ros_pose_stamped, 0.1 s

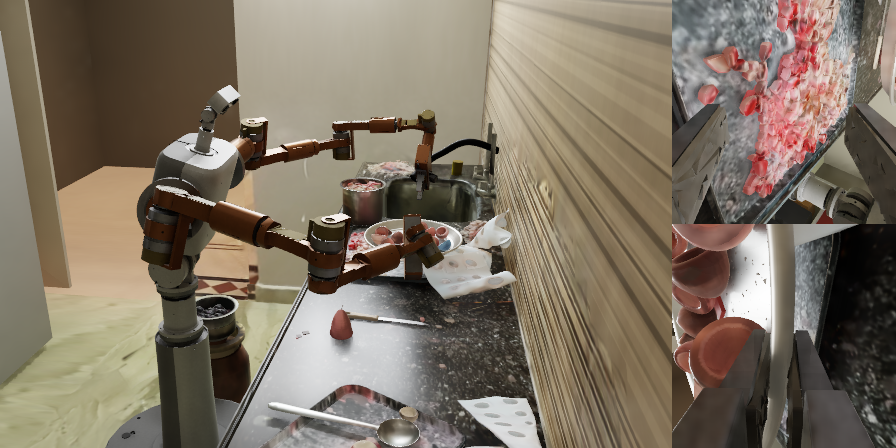R 566 -57 124, -2 83 -56, 6 -56 -82, 5. L 595 463 146, -12 -78 -61, -9 -61 79, 41. Camera 539 -1711 817, -10 93 -34, 99 11 0
right_pose: {position: {x: 0.5665, y: -0.0573, z: 0.1238}, orientation: {x: -0.884, y: -0.030, z: -0.006, w: 0.467}}
right_gripper: {position: 0.0047}
left_pose: {position: {x: 0.5949, y: 0.4630, z: 0.1463}, orientation: {x: 0.895, y: -0.066, z: -0.035, w: 0.439}}
left_gripper: {position: 0.0408}

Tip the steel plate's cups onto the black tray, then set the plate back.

right_pose: {position: {x: 0.5619, y: -0.0030, z: 0.1241}, orientation: {x: -0.884, y: -0.024, z: -0.010, w: 0.467}}
right_gripper: {position: 0.0000}
left_pose: {position: {x: 0.5935, y: 0.4615, z: 0.1448}, orientation: {x: 0.895, y: -0.068, z: -0.036, w: 0.439}}
left_gripper: {position: 0.0411}
